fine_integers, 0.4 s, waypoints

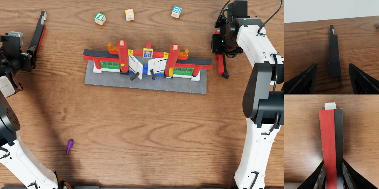R 518 -260 18, 26 -1 -97, 0 -100 1, 24. L 495 433 55, 87 -13 -48, -16 -99 -2, 60. Camera 31 37 885, 33 -1 -94, 1 -100 1
51773,-25980,1818,31077,34,4123,2387,49456,43259,5475,26327,-2218,15723,5953

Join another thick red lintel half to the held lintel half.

51772,-25981,1819,31078,33,4116,1108,49428,43090,4021,26457,-2080,15410,6006
